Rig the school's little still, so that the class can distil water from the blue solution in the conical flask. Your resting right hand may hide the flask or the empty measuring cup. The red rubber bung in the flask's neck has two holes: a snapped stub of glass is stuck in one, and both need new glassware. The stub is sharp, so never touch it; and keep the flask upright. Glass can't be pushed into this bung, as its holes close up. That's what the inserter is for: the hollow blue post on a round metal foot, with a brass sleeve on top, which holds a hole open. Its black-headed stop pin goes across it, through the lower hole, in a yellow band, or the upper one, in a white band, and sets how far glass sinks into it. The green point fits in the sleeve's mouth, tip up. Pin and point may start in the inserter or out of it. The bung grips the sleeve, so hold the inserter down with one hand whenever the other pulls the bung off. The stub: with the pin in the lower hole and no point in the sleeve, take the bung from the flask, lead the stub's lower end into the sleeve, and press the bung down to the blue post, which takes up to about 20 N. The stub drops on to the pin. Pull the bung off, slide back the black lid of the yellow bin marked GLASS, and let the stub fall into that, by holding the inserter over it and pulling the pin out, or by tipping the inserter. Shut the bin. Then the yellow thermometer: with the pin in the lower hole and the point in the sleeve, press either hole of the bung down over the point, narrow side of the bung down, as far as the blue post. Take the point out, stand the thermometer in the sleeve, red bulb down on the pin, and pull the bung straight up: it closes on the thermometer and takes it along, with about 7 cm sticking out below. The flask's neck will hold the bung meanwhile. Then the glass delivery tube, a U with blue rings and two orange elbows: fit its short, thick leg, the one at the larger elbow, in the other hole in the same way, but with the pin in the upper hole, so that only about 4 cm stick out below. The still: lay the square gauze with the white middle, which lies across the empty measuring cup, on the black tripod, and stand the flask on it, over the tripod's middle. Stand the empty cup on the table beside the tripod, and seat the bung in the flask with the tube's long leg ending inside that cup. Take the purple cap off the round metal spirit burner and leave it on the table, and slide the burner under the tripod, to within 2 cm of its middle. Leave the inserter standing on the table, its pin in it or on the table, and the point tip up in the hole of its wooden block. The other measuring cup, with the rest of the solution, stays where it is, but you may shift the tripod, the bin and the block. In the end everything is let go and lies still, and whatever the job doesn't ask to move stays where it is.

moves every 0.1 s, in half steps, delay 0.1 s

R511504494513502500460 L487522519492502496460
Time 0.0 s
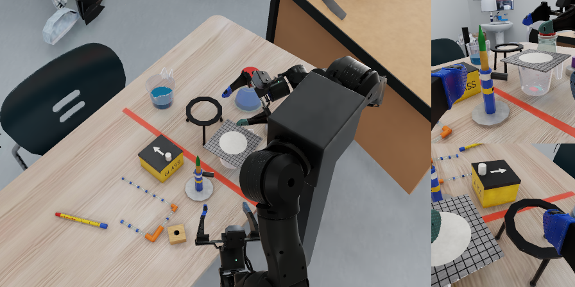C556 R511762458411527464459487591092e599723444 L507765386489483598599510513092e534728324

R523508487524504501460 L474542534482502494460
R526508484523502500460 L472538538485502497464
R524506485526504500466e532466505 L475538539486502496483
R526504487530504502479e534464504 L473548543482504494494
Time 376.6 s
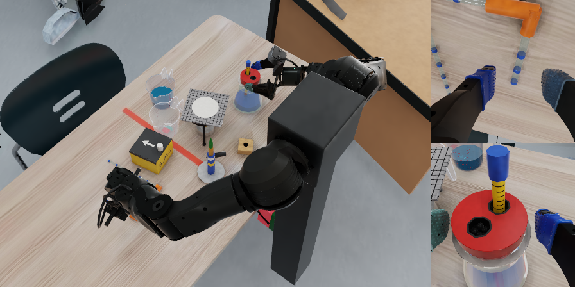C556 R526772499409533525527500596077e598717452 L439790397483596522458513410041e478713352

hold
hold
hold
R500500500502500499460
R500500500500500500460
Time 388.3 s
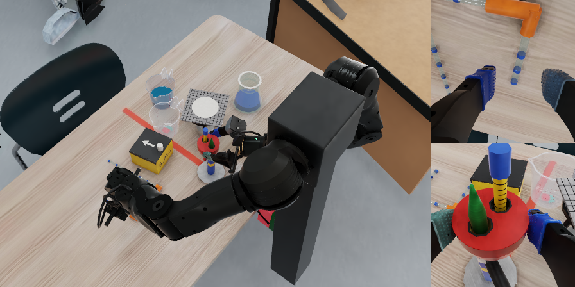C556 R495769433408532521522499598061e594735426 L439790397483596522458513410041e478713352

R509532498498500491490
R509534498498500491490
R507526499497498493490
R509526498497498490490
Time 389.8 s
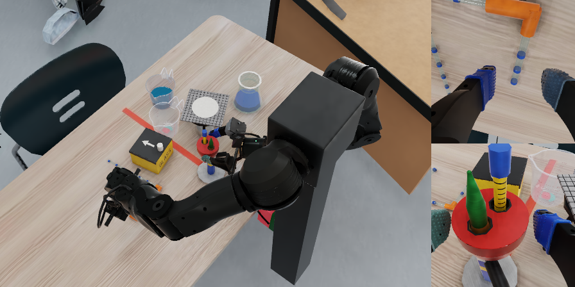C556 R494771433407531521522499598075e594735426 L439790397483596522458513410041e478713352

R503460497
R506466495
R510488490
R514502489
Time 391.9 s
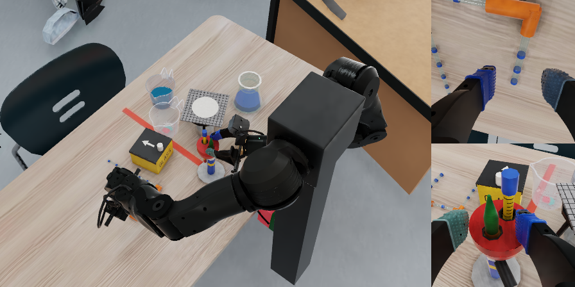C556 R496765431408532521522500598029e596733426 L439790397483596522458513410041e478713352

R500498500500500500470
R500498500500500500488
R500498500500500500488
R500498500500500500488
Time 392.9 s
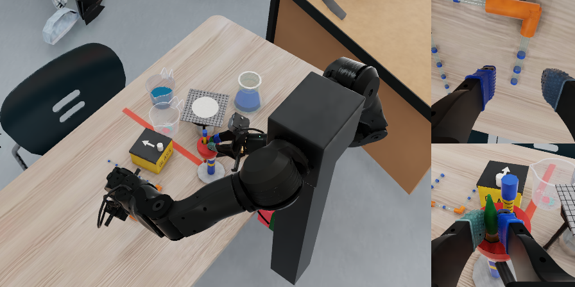C556 R496762431408533521522500598012e597733427 L439790397483596522458513410041e478713352

R504450505
R508444507
R526474525
R542504543
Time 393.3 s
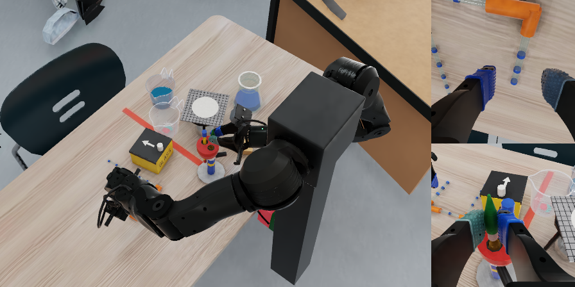C556 R498753432407532519521501598012e601730429 L439790397483596522458513410041e478713352

R553526550e545464508
R548534546e535470502
R547542545501504502490
R542544543
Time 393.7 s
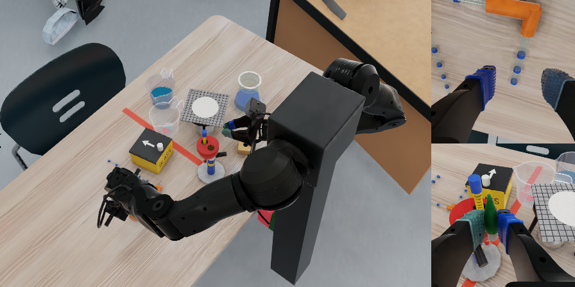C556 R508760440407531520522501598012e607724431 L439790397483596522458513410041e478713352

R541548538
R539552538
R537556537
R535554534
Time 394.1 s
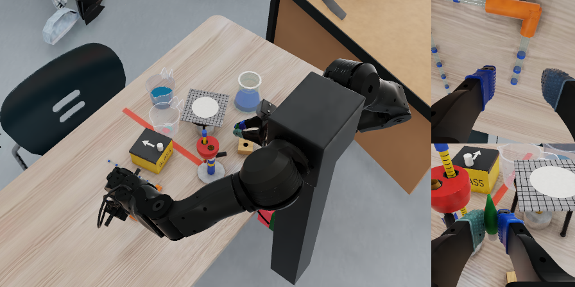C556 R516770446407531520522501598012e609722431 L439790397483596522458513410041e478713352

R529548533
R523540528
R513528526
R508518519
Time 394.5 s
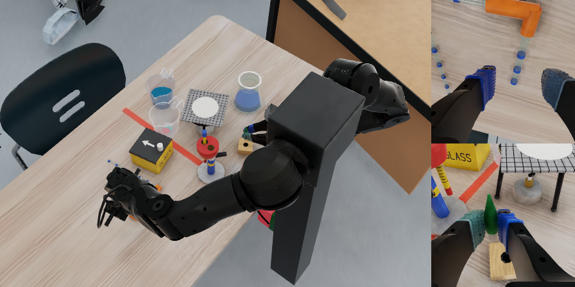C556 R522779450408533520522500598012e608723431 L439790397483596522458513410041e478713352

R503516513
R496514508
R495514507
R495512504
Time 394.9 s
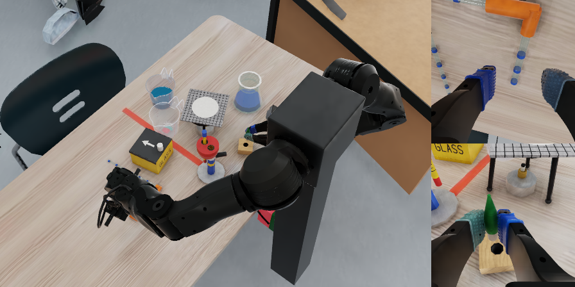C556 R523782452408533522523500597012e607724431 L439790397483596522458513410041e478713352

R496512501
R496510501
R496510501
R494506502
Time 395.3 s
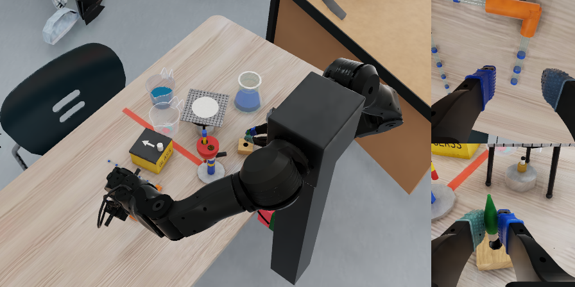C556 R523785452408533522523500597012e606726430 L439790397483596522458513410041e478713352

R493500501
R493496501
R493494501
R493494501
R493496501
R494496502
R493494501
R493496501
R494496502
R493494501
R493496501
R494496502
R493494501
R493496501
R494496502
R493496501
R493496501
R494496502
R494494502
R494494502
R494496502
R496496501
R494494502
R494496502
R493502503503502507490
R489508506504502512490
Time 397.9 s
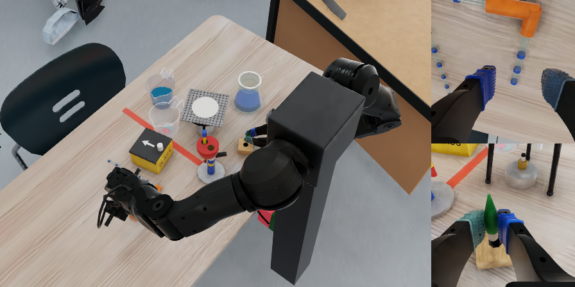C556 R523786453408531522523499597012e604727430 L439790397483596522458513410041e478713352

R490514503501500507490
R493514503
R494512502
R493512501
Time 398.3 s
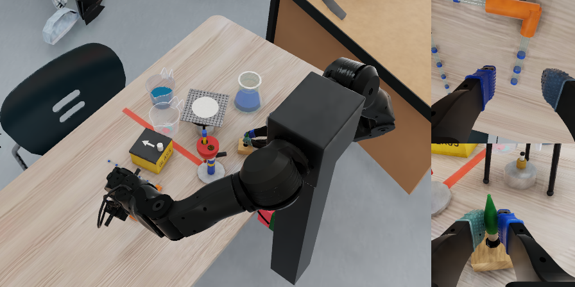C556 R522789453407529522523500597012e601729429 L439790397483596522458513410041e478713352

R494512499
R493510501
R494508502
R494508502
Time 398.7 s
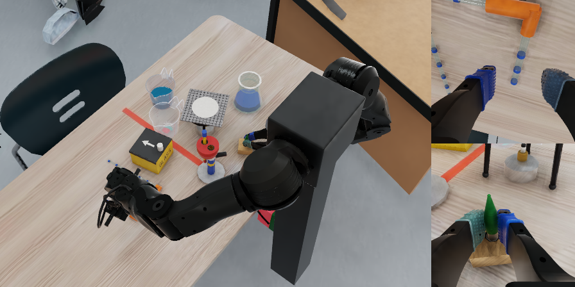C556 R522792453407529522523500597012e599731429 L439790397483596522458513410041e478713352

R493508501
R493508501
R493502501
R493498501
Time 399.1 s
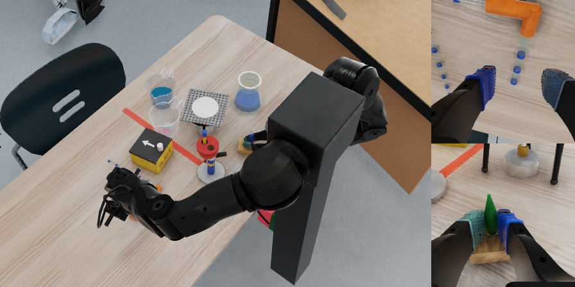C556 R522794453407529522523500597012e598732429 L439790397483596522458513410041e478713352

R492494499
R492494499
R496496501
R496496501
R496496501
R496498501
R496498501
R496496501
R497496500
R496496501
R497498500
hold
R497496500
R497496500
R497498500
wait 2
R497496500
R497496500
hold
R497498500501500502540
R497498500501500502540
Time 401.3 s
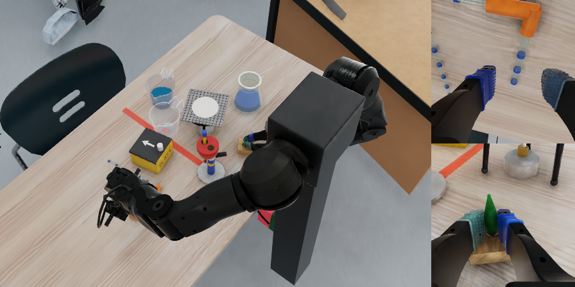C556 R522794453407528522523500597020e598732429 L439790397483596522458513410041e478713352

R498500501500500500540
R498500501500500500540
R527488504500502500536
R555478507501504502521
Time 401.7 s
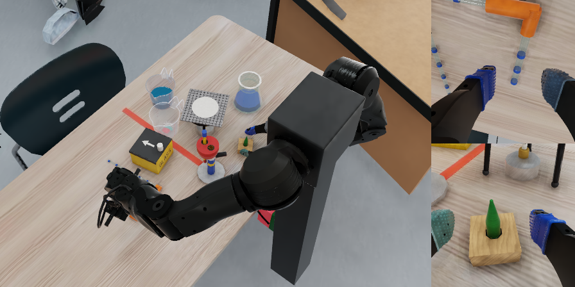C556 R522792452406527522523500597082e599731429 L439790397483596522458513410041e478713352

R569480509500504500507
R559478532503508500500
R546468550504512505500
R544468557503512503500
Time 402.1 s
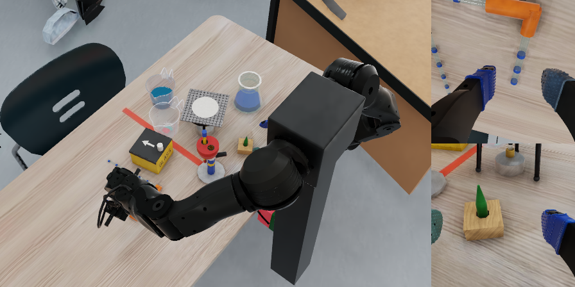C556 R534788457407525527528500596089e605726430 L439790397483596522458513410041e478713352

R532474562503510503500
R521476570503512503500
R515478570503512503500
R508480576504510505500
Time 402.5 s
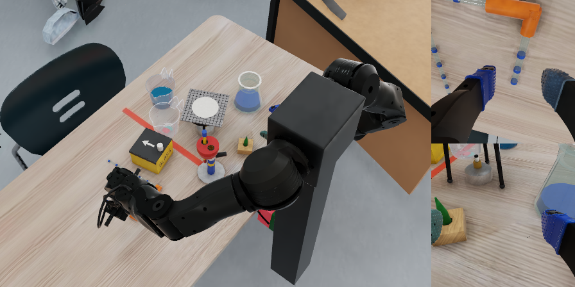C556 R539783468409523534535501594089e607723432 L439790397483596522458513410041e478713352

R503482580503510503500
R502482578504512502500
R503488554504508502500
R503492542503506500500
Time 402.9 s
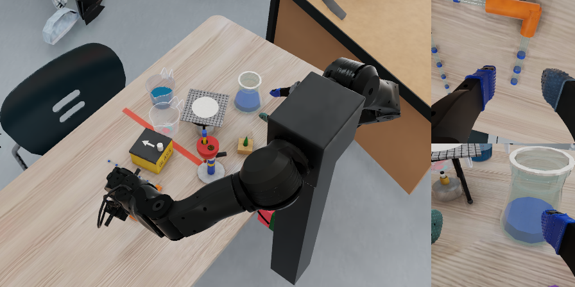C556 R538780481410520539540500592089e605724436 L439790397483596522458513410041e478713352

R503490542501508502500
R500488544501508502500
R503492539503506500500
R502494532
